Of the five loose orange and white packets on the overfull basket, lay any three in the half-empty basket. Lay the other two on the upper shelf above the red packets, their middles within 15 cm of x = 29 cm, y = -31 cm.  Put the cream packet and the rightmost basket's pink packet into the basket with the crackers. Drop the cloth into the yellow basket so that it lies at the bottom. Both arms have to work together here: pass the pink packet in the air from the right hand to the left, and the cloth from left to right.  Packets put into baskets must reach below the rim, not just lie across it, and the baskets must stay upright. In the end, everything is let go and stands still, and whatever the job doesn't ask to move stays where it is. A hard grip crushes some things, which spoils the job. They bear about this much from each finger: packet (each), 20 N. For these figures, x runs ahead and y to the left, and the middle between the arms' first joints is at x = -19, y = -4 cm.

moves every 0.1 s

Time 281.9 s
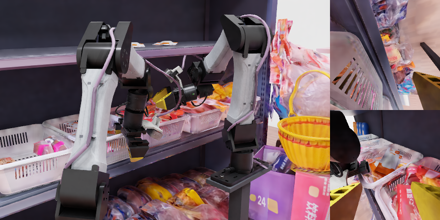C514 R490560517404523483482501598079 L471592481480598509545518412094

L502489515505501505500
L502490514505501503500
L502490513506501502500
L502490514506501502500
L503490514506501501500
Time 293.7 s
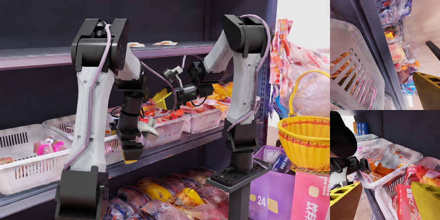C514 R490560517404523483482501598079 L467592480478596515542523412094

L496498495
L496498495
L495498495
L495499495
L495499495
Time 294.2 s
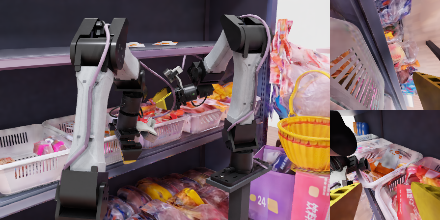C514 R490560517404523483482501598079 L466592479478596515542523412094

L495499495
L495499495
L496499495
L497499496
L498498497
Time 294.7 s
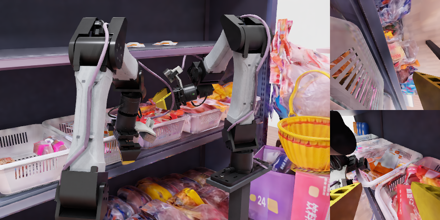C514 R490560517404523483482501598079 L465592478478596515542523412094

L498499498
L498498498
L498499498
L498498498
L498499498
L500500500500500500500
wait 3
L500499500
L500498499
L500497499
L499496499
L499496499
L499496499
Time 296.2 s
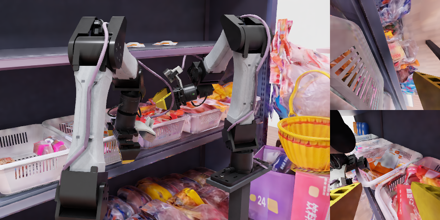C514 R490560517404523483482501598079 L465591478478596515542523412094

L499496500
L500495500
L500495500
L500494501
L500494502
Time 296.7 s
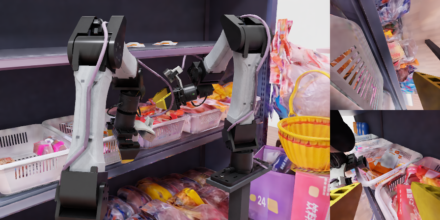C514 R490560517404523483482501598079 L465590477478597514542522412094

L500495502
L500495503
L501495503
L501495503
L501495503
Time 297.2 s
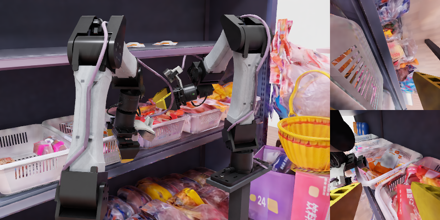C514 R490560517404523483482501598079 L465590477478597514542522412094

L501496503
L501497503
L501499503
L501499503
L501500503
L501500503
L501500503
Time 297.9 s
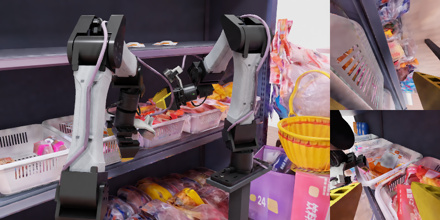C514 R490560517404523483482501598079 L465589477478597514542522412094

L501500503
L500500502
hold
hold
L503499502502500496500
L506498503504501492500
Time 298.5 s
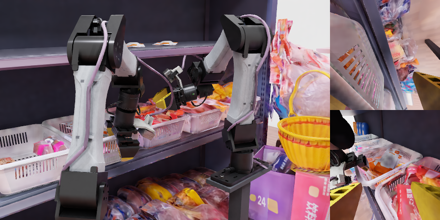C514 R490560517404523483482501598079 L464589478479597515542523412094

L506496502506500487500
L506495499508499483500
L505498495507497481500
L505500493507495481500
L505502493507494481500
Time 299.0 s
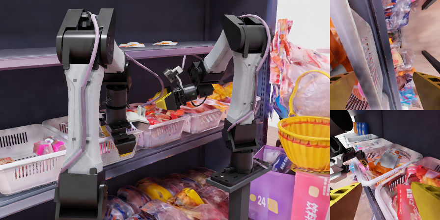C514 R490560517404523483482501598079 L463586476494597523551523417094

L505503493507493482500
L504503494506490484500
L504503496505489486500
L505504497504490489500
L505505497503487491500
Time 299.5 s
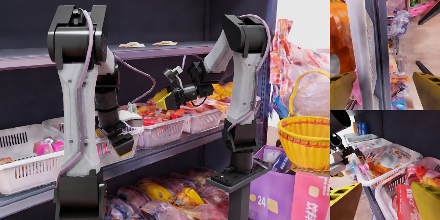C514 R490560517404523483482501598079 L462585473504596529563520425094

L504506496502485493500
L504507496501487494500
L505507496501490495500
L504506497501494496500
L504505498501496497500
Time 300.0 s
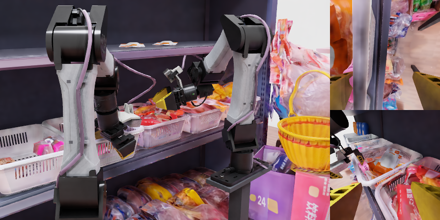C514 R490560517404523483482501598079 L462586472504595530573518434094

L503504499501498498500
L504504500
L503505499
L504505499
L503504499
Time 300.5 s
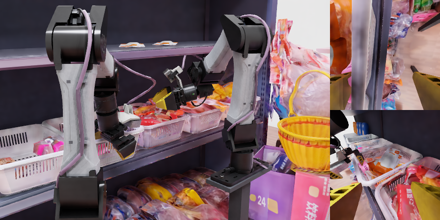C514 R490560517404523483482501598079 L462587471504595530574517435094

L502502500
L502500501
hold
hold
L501501499
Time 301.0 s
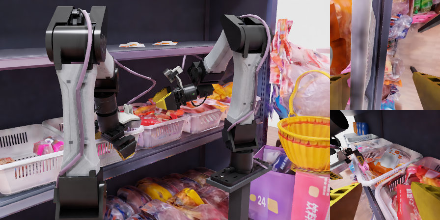C514 R490560517404523483482501598079 L463587472505595531574517435094

L501502500
L501503500
L500504500
L500505500
L500505500
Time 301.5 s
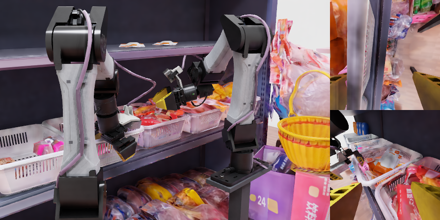C514 R490560517404523483482501598079 L463588471505595531574517435094

L500504501
L500505500
L500506499
L500507499
L500506499
